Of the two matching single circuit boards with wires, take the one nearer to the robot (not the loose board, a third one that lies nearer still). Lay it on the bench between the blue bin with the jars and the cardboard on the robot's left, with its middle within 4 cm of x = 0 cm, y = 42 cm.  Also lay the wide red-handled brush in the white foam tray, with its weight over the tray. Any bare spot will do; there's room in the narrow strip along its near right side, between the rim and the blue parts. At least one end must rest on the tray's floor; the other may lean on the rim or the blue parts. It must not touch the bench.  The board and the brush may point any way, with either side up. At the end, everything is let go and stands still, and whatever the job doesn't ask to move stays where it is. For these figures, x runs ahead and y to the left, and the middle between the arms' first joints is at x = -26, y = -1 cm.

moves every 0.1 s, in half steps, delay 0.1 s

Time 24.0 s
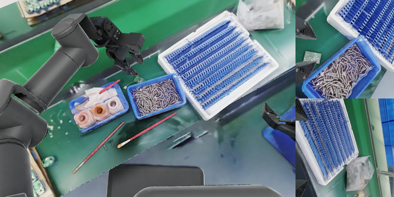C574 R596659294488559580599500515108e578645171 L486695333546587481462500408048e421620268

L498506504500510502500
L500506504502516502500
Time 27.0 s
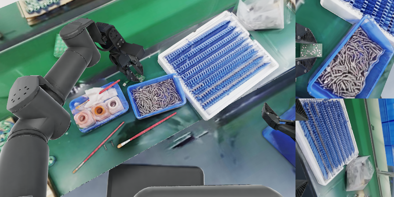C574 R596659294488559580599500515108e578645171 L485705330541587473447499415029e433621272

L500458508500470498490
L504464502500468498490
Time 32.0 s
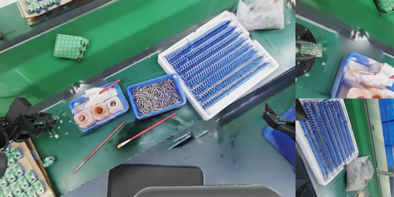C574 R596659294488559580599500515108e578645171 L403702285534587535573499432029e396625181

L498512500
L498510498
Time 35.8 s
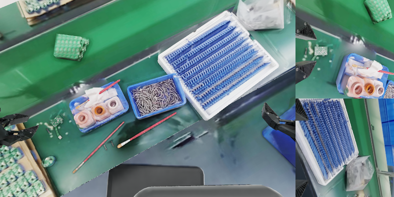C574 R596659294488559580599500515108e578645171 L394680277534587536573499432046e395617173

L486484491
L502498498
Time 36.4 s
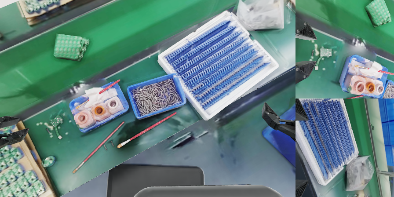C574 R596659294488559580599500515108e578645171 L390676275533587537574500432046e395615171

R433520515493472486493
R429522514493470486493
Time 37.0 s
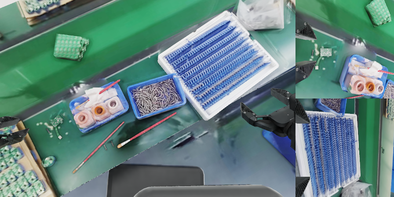C574 R578664298476567570590489542100e594641176 L390676275534587536574500432046e395615171

R451512514497478490494
R441516515495474486495
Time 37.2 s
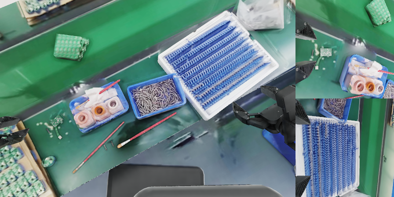C574 R574665299474569568587487547098e597640180 L390676275534587536574500432046e395615171

R453514512495480490500
R449510509497478490494
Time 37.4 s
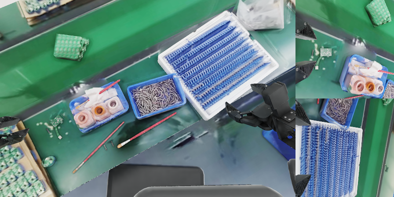C574 R567667300471572563581484556094e602638186 L390676275534587536574500432046e395615171

R437516509495472486495
R454512508497480490500
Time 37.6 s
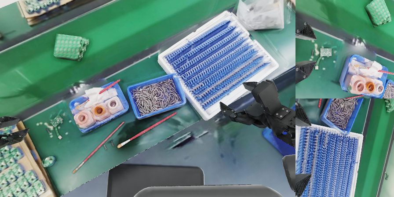C574 R561669301469574559576482563092e605637191 L390676275534587536574500432046e395615171

R456510506497480488494
R442518499493472486495e532474580
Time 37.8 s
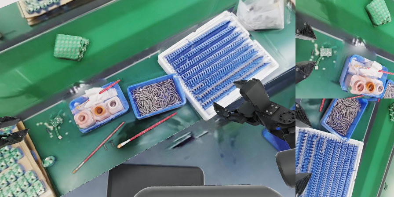C574 R557670301467577555570480569089e608635197 L390676275534587536574500432046e395615171

R456508502497478490500
R460508500497480488494
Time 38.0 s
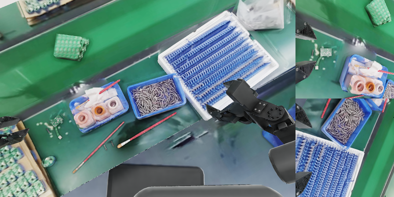C574 R551672301466579550562479575086e611633203 L390676275534587536574500432046e395615171

R442516493493474486495
R456508496497480490500
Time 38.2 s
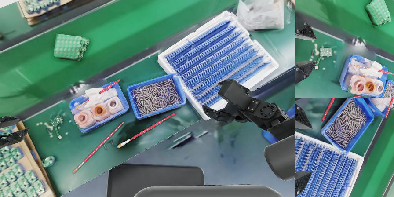C574 R548673301466581548558478578084e612632207 L390676275534587536574500432046e395615171

R458506494497480488494
R445516483495472486495
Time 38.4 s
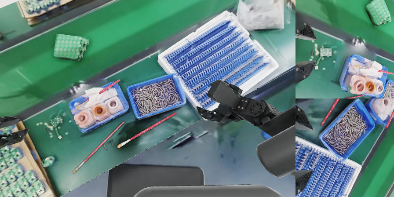C574 R542674299466584542549478584080e613630216 L390676275534587536574500432046e395615171

R456508490497478490500
R461508486497480488494
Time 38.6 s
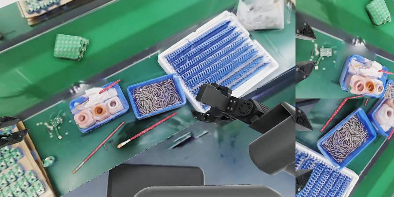C574 R536676297466586537540478589077e612628222 L390676275534587536574500432046e395615171

R445512477495474486495
R455508482497478490500
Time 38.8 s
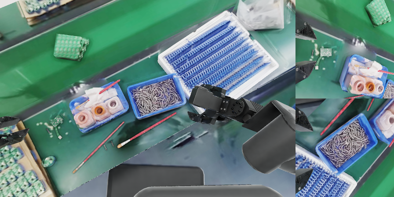C574 R532677295467588533532478592074e612627228 L390676275534587536574500432046e395615171

R459508484497480490494
R449512471495474486495
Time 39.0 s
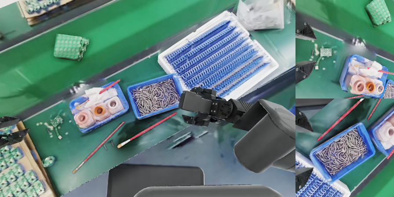C574 R527678293468590529524478595072e610625234 L390676275534587536574500432046e395615171

R457508478497478490500
R459508478497480490494
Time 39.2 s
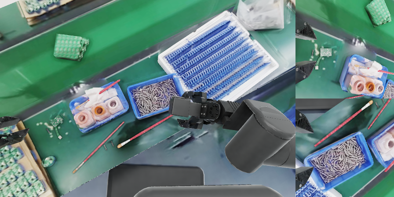C574 R522680290469592524515479597069e607623240 L390676275534587536574500432046e395615171

R448514469493474486495
R455510476495478490500
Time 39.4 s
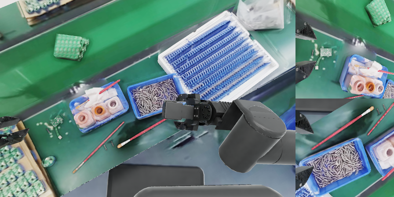C574 R518681287471594520506481598066e604622245 L390676275534587536574500432046e395615171

R459508482499480488494
R450512469495474486495
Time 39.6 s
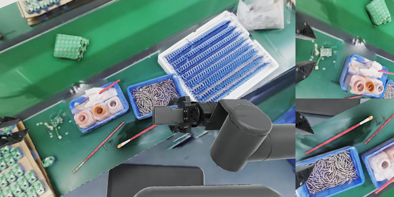C574 R513682285473595516498483599063e600620251 L390676275534587536574500432046e395615171

R459508478497480488500
R459508482499480488494
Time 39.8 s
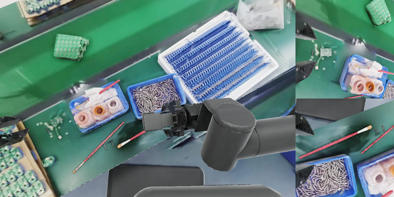C574 R508684281476596511488486598060e595617256 L390676275534587536574500432046e395615171

R449514473497476484495e425454564
R459510480499480488500e439460551
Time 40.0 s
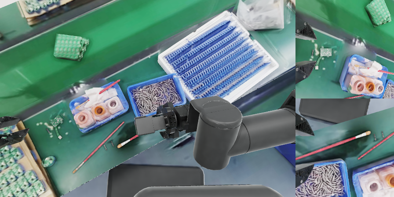C574 R504685278480598507480489597057e589614261 L390676275534587536574500432046e395615171

R460506496501482490494
R461516486497480490495
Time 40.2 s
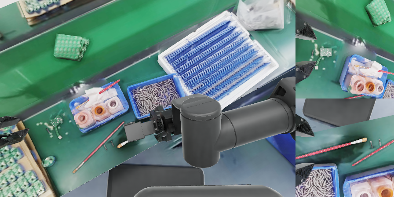C574 R499686276483598505473490596055e582610266 L390676275534587536574500432046e395615171

R459516482495478490500
R480510493498488492500
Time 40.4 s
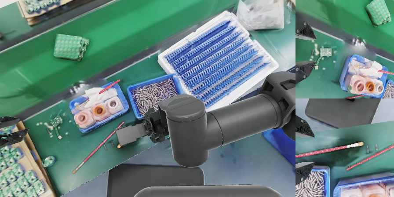C574 R495688274486599502465493594052e577608269 L390676275534587536574500432046e395615171

R484510497500492494495
R482514495498490494495
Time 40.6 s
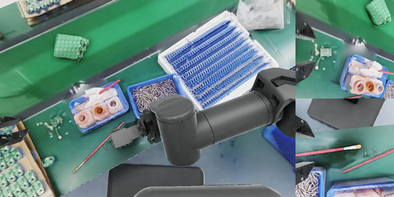C574 R493689273489599501462495592051e573607271 L390676275534587536574500432046e395615171

R480512495496490494500
R486510497498492496500
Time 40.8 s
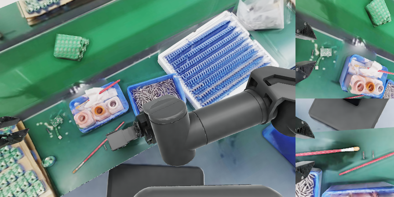C574 R491690272491600499458497591048e570606272 L390676275534587536574500432046e395615171

R490508497500494496500
R492506498500494496500e480482509
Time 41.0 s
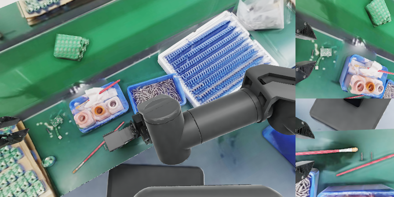C574 R489691272491600499456497590047e568605272 L390676275534587536574500432046e395615171

R490506499498494498500e482480509
R490504503500494498500
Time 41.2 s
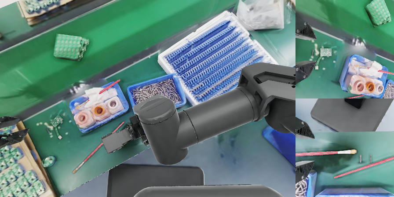C574 R488692271493600498454499589047e565603273 L390676275534587536574500432046e395615171

R492506502500496496500
R494504498
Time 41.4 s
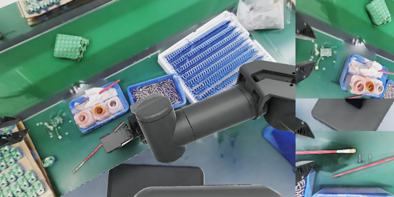C574 R487693271494600497452499588047e564602273 L390676275534587536574500432046e395615171

hold
hold
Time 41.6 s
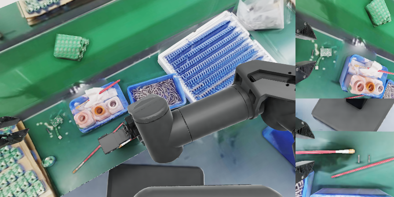C574 R487693271494600497452500588047e562602274 L390676275534587536574500432046e395615171

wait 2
R488524495500498500491
R477548489500496500491
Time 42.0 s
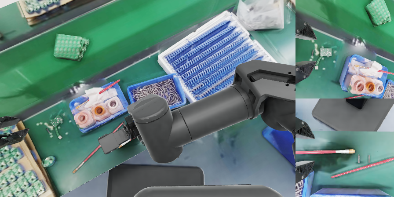C574 R486694271494600498452499588046e562602273 L390676275534587536574500432046e395615171

R475564481498496500486
R477570481498498500490
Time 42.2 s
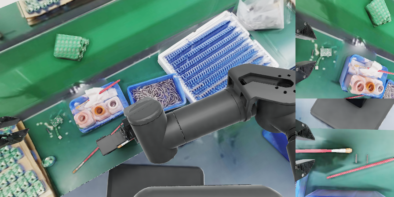C574 R484699270494600498450499587039e559605272 L390676275534587536574500432046e395615171

R485552487500500500494
R493538490
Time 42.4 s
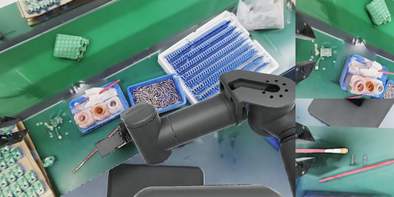C574 R482705269495600498450499587032e557608271 L390676275534587536574500432046e395615171

R496532496
R500526496
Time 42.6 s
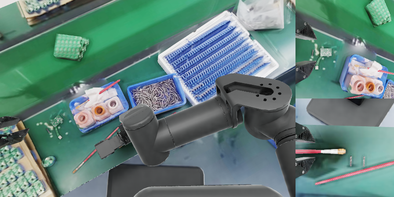C574 R481709269494600498450499587032e556610270 L390676275534587536574500432046e395615171

R500518496
R498510496498500500469
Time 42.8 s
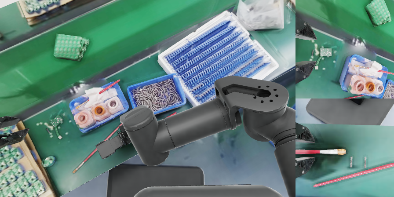C574 R481711269494600498450499587032e556612269 L390676275534587536574500432046e395615171

R500504496498500500469e502512494
R498502496500500500479
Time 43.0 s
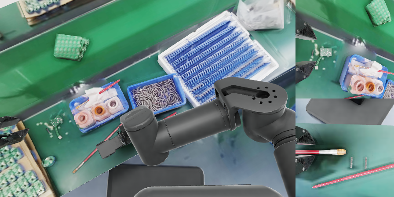C574 R481712269495600497450500587015e556613269 L390676275534587536574500432046e395615171

R498500496500500500494
R498500498500500500494
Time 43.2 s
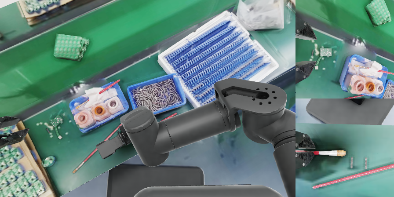C574 R481712269495600498450500587007e556613269 L390676275534587536574500432046e395615171

R498500498500500500494
R498480498
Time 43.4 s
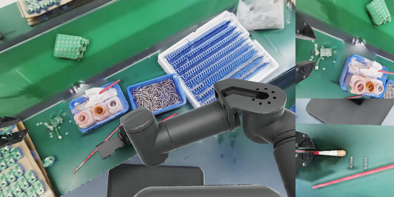C574 R481712269495600498450500587007e556613269 L390676275534587536574500432046e395615171

R498460498
R498434504
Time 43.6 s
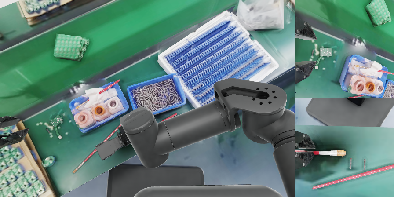C574 R481709268495600497450500587007e556613269 L390676275534587536574500432046e395615171

R500420506
R498412508
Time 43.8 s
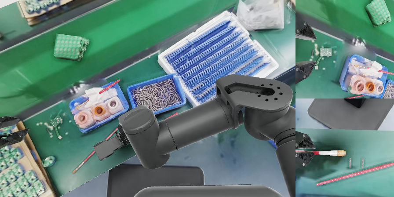C574 R481705267496600497450501587007e556611270 L390676275534587536574500432046e395615171

R498410508
R498446508
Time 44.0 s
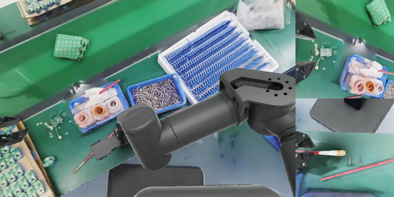C574 R481694267496600497450501587007e556606272 L390676275534587536574500432046e395615171

R498480508
R502498502
